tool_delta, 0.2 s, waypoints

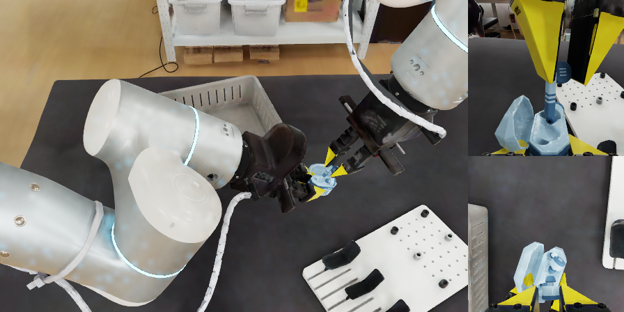R 155 482 398, -38 92 5, 45 23 -86, 15. L 132 541 402, 80 58 15, 19 0 -98, 23. Camera 681, -1 75 66, 100 1 0

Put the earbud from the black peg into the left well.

R495497505500500499485 L500500500500500500477
